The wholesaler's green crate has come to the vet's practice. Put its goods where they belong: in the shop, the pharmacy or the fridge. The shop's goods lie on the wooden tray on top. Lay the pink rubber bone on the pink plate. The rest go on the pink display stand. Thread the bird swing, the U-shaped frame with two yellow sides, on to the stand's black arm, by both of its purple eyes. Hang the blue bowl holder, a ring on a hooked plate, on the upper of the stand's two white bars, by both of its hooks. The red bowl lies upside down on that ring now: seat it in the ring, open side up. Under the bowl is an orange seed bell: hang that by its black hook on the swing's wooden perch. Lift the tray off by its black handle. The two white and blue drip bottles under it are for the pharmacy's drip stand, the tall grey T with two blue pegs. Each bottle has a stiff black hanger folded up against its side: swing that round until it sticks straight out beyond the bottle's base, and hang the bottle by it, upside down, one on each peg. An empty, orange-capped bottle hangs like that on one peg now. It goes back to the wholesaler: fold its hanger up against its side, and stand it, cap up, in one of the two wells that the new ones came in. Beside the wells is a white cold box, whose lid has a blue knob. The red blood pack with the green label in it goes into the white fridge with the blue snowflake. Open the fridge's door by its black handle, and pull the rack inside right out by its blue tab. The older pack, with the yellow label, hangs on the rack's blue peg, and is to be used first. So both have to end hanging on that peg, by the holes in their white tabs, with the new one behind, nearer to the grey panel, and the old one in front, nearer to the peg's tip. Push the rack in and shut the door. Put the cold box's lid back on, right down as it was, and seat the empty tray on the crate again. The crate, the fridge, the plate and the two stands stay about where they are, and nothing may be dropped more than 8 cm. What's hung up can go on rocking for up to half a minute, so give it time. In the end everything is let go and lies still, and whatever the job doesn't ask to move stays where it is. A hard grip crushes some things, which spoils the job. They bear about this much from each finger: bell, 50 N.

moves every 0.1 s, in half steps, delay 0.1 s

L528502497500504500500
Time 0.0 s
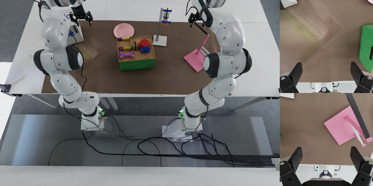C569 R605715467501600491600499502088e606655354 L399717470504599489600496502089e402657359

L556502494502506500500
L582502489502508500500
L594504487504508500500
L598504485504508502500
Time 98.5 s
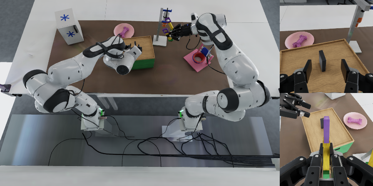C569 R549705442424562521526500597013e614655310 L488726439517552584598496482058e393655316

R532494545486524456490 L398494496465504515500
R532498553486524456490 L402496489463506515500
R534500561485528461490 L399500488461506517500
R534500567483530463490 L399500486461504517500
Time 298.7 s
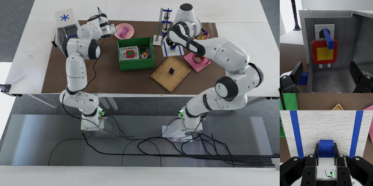C569 R563733437500600502599500511027e613652327 L362763480403519482481500598087e414682395

L427518475
L443512476
L467504479
L477500479
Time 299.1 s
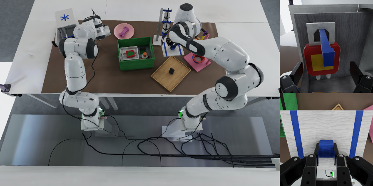C569 R563733437500600502599500511027e613652327 L350766478404518481480501598087e410682396

L481500481
L479500481
L477502481
L481500481
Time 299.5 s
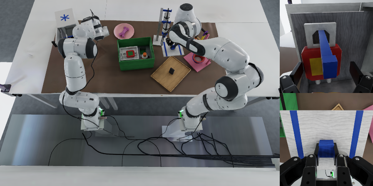C569 R563733437500600502599500511027e613652327 L347767478404518481481502598087e409682395

L487500482504502496500
L493498484504502496500
L498498486504502498500
L497498484
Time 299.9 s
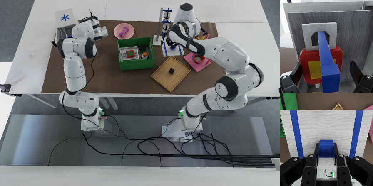C569 R563733437500600502599500511027e613652327 L346767477404519481481502598087e409681395

L497498484
L498498486
L498496490504502498460
L500498494502502498460
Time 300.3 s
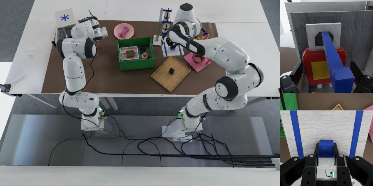C569 R563733437500600502599500511027e613652327 L345767476404519482481501598086e408680394

L500500498502502500460
L502502502500500500460
L502502504500500500460
L502502504500500500460
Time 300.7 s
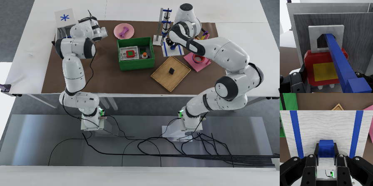C569 R563733437500600502599500511027e613652327 L345766475404520483482500598067e408678393

L502502504
L500502504
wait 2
L500492502
L500482502
L500482502
L500482502
L500484502
L500486502
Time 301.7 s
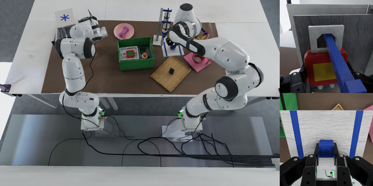C569 R563733437500600502599500511027e613652327 L345766475404521483483500598067e408678392

L500490500
L500492500
L500496500
hold
